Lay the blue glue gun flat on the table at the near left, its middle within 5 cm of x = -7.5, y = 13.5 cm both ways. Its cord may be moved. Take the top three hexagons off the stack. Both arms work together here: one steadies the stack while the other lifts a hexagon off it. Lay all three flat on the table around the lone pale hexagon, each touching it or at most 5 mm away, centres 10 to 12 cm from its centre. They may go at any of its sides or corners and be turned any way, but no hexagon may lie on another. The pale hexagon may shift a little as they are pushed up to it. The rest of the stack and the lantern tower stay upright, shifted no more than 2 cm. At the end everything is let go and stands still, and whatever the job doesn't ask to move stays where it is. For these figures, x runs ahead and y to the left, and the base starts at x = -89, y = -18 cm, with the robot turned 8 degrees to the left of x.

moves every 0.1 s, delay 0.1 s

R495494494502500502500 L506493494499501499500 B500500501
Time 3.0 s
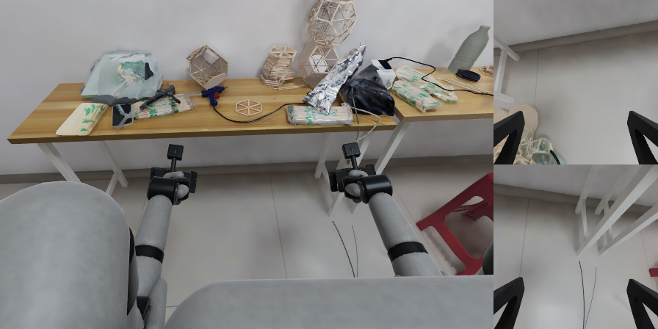C546 R586651385513566574598479502090e576600267 L442652384487566574598519501089e456599266

R489490487503499503500 L514487488497503498500
R483486474505499505500 L522476480495505497500
R481485465506499506500 L529473472493506497500
R478483461506499508500 L534470469493507496500
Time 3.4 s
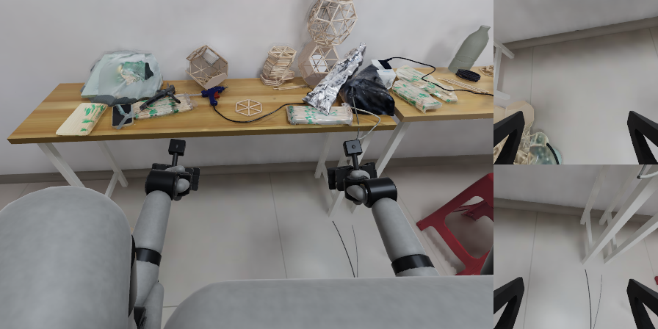C546 R581643381508559580599484502090e575602259 L448643379491569571599515497089e455600263

R478481460506500508500e483512452 L534470469493507496500
R477479461507500508500e480509452 L532470469493507496500
R474480461507499509500 L533469469493507496500
R474478462508498509500 L533468469493507496500
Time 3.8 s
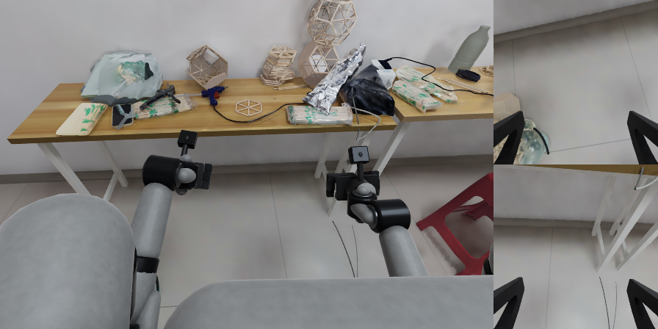C546 R571630364501549587600496501090e571606239 L464627366504577564599507486089e454601259

R474476464509498509500 L533467470493507496500
R474476463508498509500 L525468474494506496500
R474477463508498508500 L519470478496505497500
R477480467507498507500e554456473 L505473483498502500483
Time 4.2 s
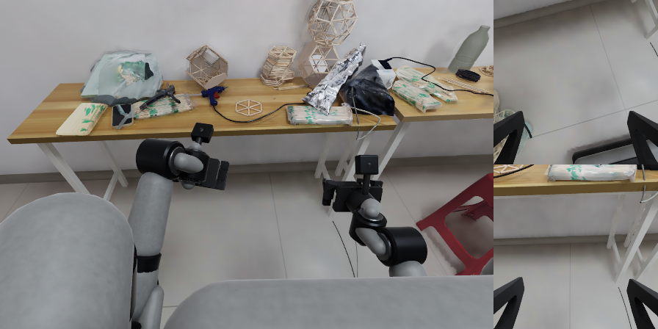C546 R563619352495537593600507503090e570604225 L475617356514581558597499477089e455600259

R481482470504497504500 L504477484498501501483
R482481474504499505500 L504482485497500501493
R482479473505499505500e495462474 L502478483498499501488
R481476470506499506500e489462471 L503474481498500501487
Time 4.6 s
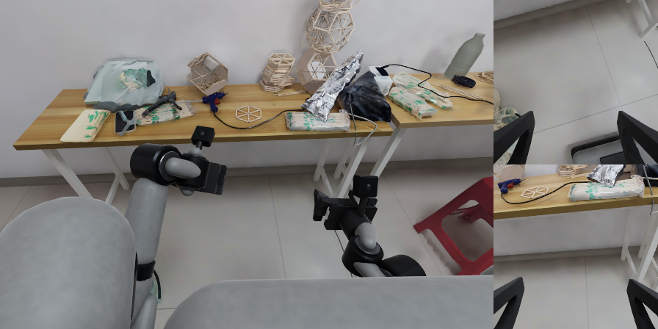C546 R554619340489527596599514507090e584597215 L475617349515581557597499477069e452601254

R483481475504499506500 L502476482498500501485
R488486482503499503500 L500481486497500501492
R494492491e487476490 L499488490
R496496495e488486493 L499493494
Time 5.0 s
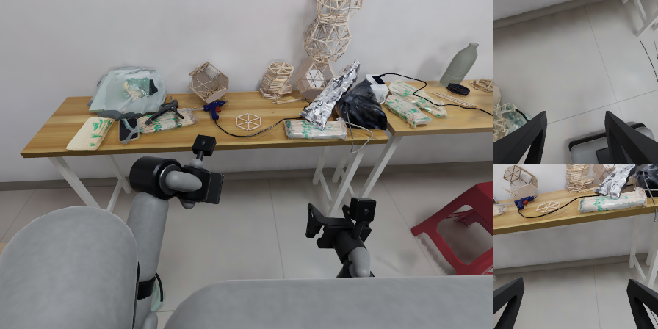C546 R550626334488520597598519509090e582600209 L476622345515581557597498477050e453607250

R498498498 L499498496
R498501498 L500501497
R498503498 L500501498
R498503498 L500501498
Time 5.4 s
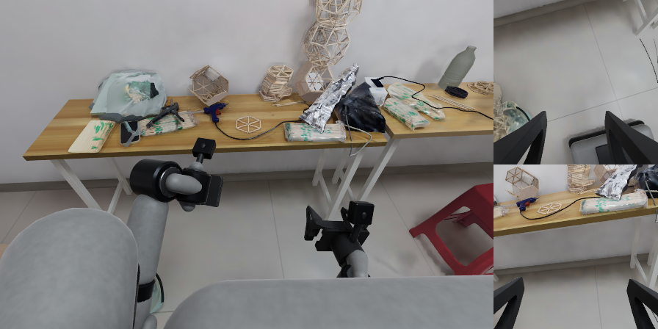C546 R549627336488520597598520508090e579599210 L476623347515582556597498476050e452606252

R499501498
hold
hold
hold
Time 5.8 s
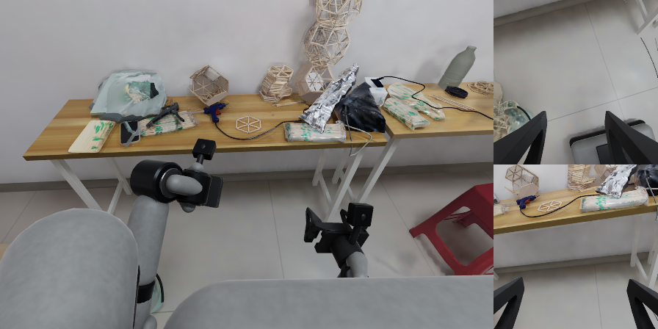C546 R549628335488520597598520508090e578599210 L476623347514582556597499476050e452606252

hold
B505499501
B510499501
B515498501
B518498501
B518497501
B518497501
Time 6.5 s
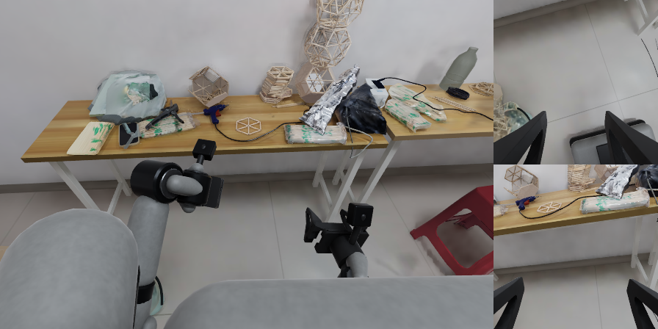C546 R544627336487520597598520509090e575598211 L471623347514582556597499477050e449605252

B518497501
B519497502
B519497502
B519497502
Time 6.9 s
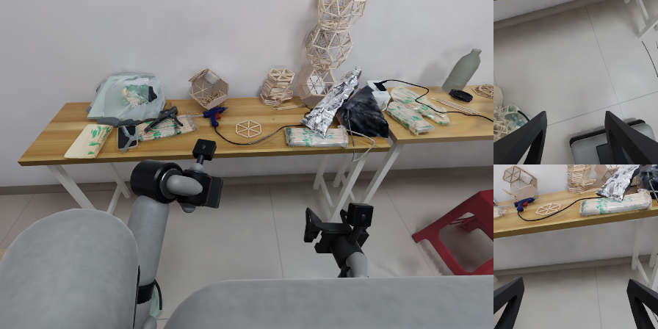C547 R549627336488520597598520508090e578597210 L476622347515582555597499476050e452605252

B519497501
B519497501
B519497501
B519497502
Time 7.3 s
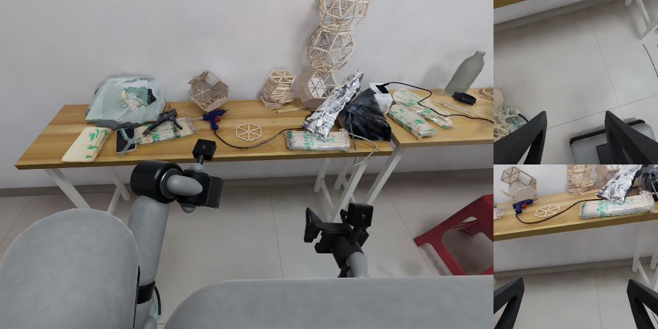C546 R549629334488520597598520508090e579600209 L477624345514582555597499476050e453607250

B519497502
B518497502
B518497502
B518497501
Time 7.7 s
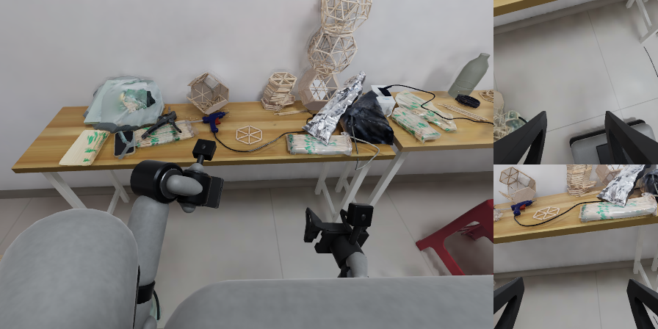C546 R548628336487520597598520508090e578599211 L475623347514582555597499476050e452606252

B519497501
B519496501
B519496501
B519496502
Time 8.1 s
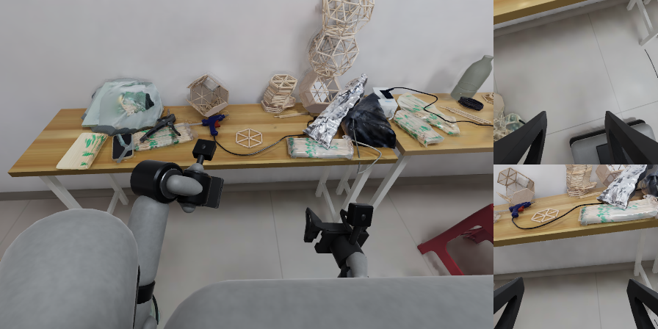C546 R548629338487520597598520508090e578600213 L476625350514582555597499476050e452607254

B519497502
B519497502
B519497501
B518497501
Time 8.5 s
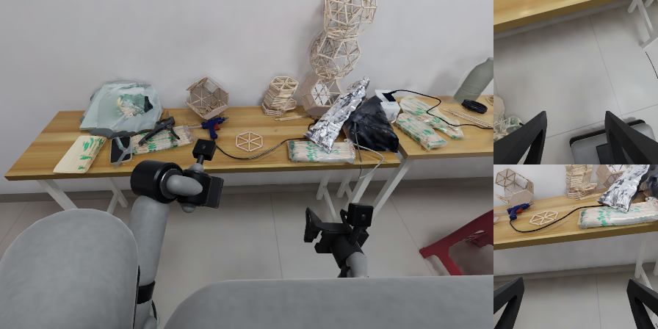C546 R550626334487520597598520509090e582597209 L478622344514582556597499477050e455604249

B518497501
B518497502
B519497502
B519497502
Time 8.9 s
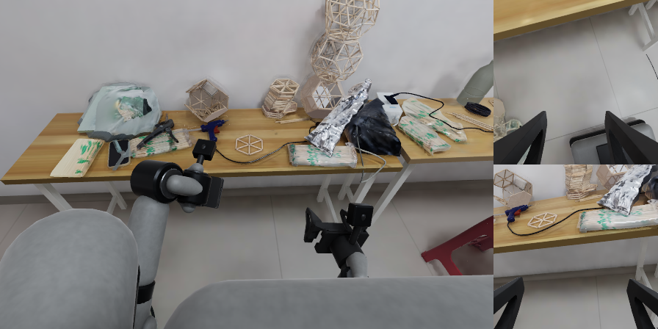C546 R548630335487520597598520509090e578601210 L475626346514582555597499477050e452608251

B519497501
B519497501
B519497501
B518497502
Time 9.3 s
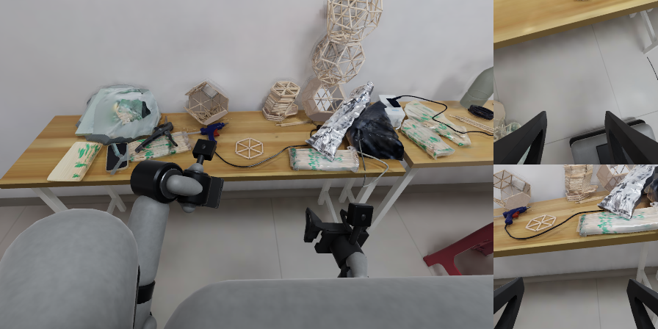C546 R549627334488520597598520508090e579598209 L477623346514582555597499476050e453605250

B518497502
B518497502
B519497501
B519497501
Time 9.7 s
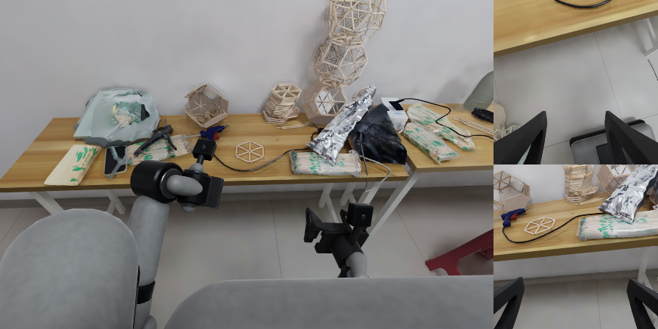C545 R552628331487520597598520509090e582599205 L479623342514582555597499477050e456606246

B519496501
B519496502
B519497502
B519497502
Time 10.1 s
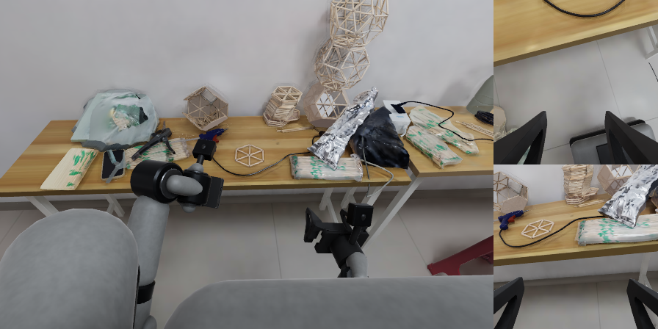C546 R548629334487520597598520508090e578600209 L475624345514582555597499476050e452607250

B519497501
B518497501
B518497502
B518497502
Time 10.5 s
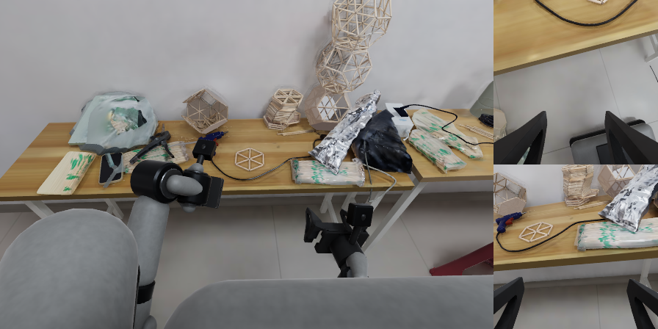C546 R555629332487520597598520509090e586600207 L482624343514582556597499477050e459607248

B519497501
B519497501
B519497501
B519497502
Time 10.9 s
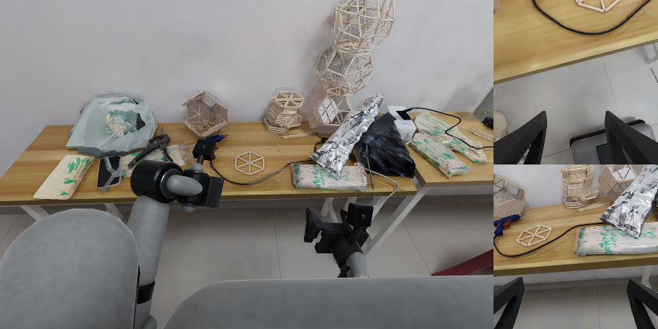C546 R548628334488520597598520508090e578599209 L476623346515582555597499476050e452606251

B518497502
B518496502
B518496502
B519496501
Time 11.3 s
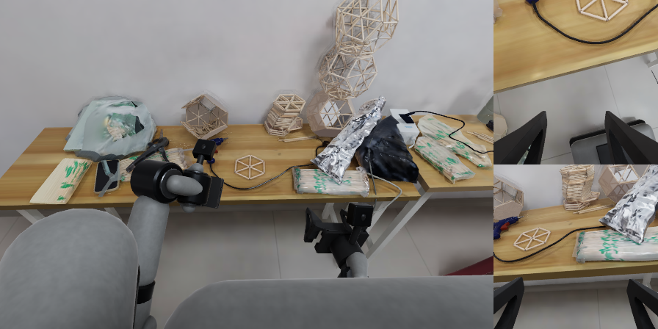C546 R550629335487520597598520509090e580600210 L477624346514582555597499476050e454607251

B519497501
B519497501
B519497501
B519497502
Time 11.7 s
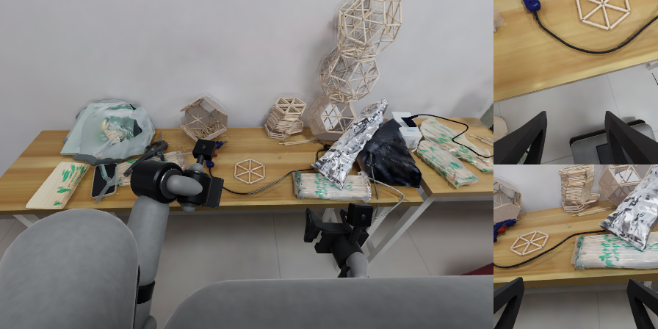C546 R548627333488520597598520508090e578598208 L475623345515582555597499476050e452605250

B519497502
B519497502
B519497501
B518497501
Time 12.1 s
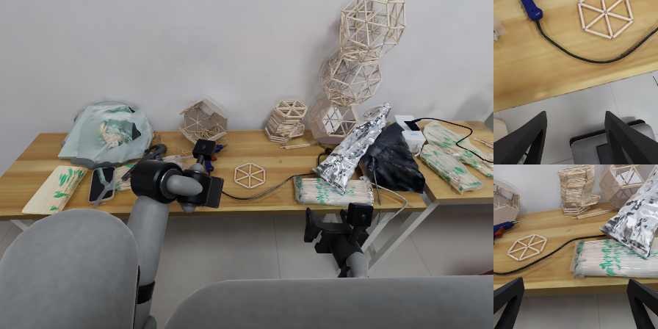C546 R545629340487520597598520509090e575600215 L472625352514582555597499476050e449607256

B518497502
B518497502
B519497501
B519497501
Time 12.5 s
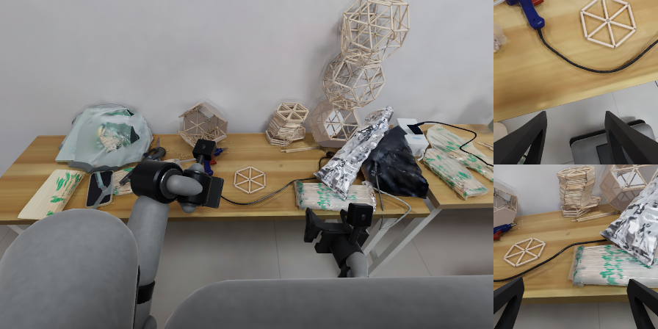C547 R550628333489520597598520507090e578599208 L477624346515582555597499475050e452606251

B519497502
B519496501
B519496501
B519496502
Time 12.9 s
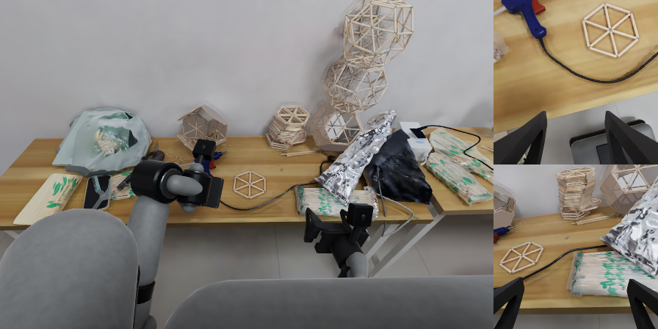C546 R549629339487520597598520509090e580600214 L476625350514582556597499477050e453607254

B519497502
B518497502
B518497501
B518497501
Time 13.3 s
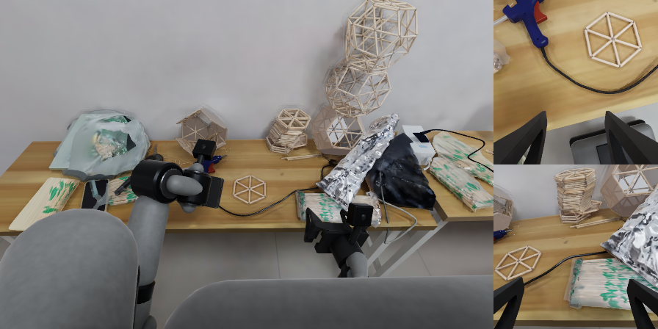C546 R549628337489520597598520506090e576599211 L477623350516582555597499474050e451606255

B519497502
B519497502
B519497501
B519497501
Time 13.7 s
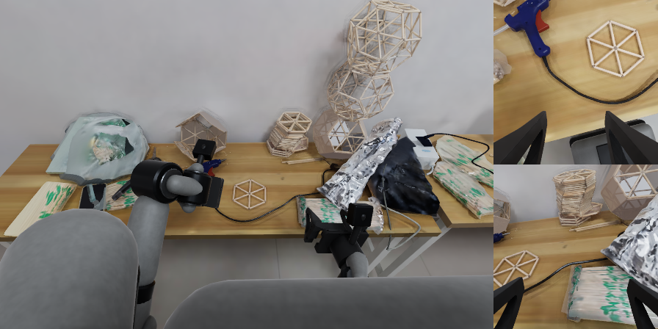C546 R544627337488520597598520508090e573598211 L471623349515582555597499476050e447605254

B518497501
B518497502
B518497502
B519497502
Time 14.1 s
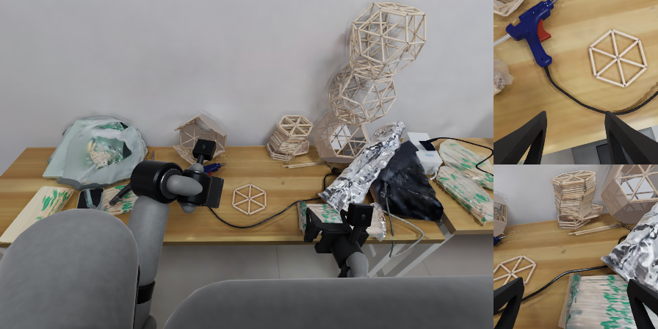C546 R546630335487520597598520509090e576601210 L473625346514582555597499477050e450608251

B519497501
B519496501
B519496502
B519496502
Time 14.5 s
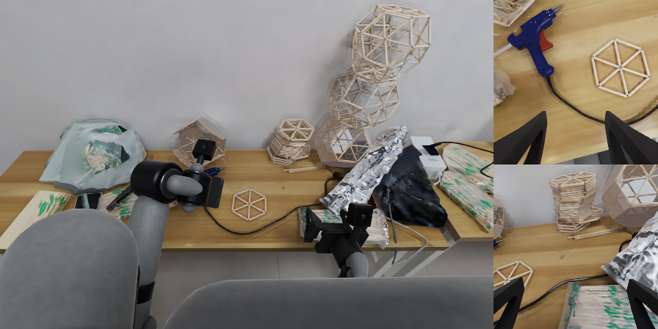C546 R549628333487520597598520509090e580599208 L477624344514582556597499477050e454606249

B519497501
B519497501
B518497501
B518497502
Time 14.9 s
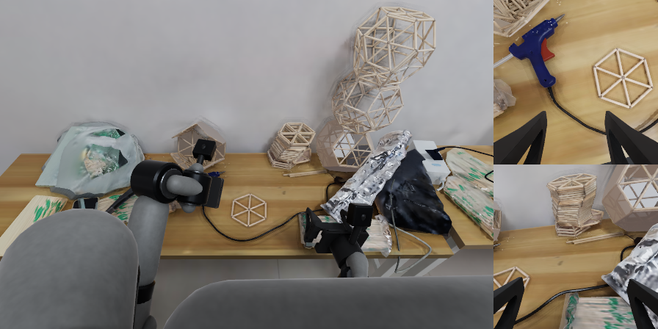C546 R549628336488520597598520508090e577598210 L476623348515582555597499475050e452606252

B518497502
B519497502
B519497501
B519497501
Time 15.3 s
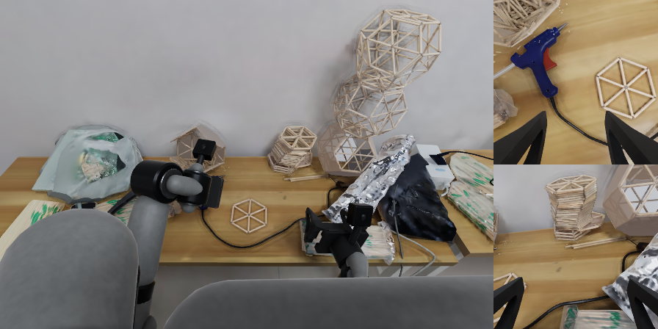C546 R551629333488520597598520508090e581600207 L479625344514582555597499476050e455607249

B514497501
B509498501
hold
hold
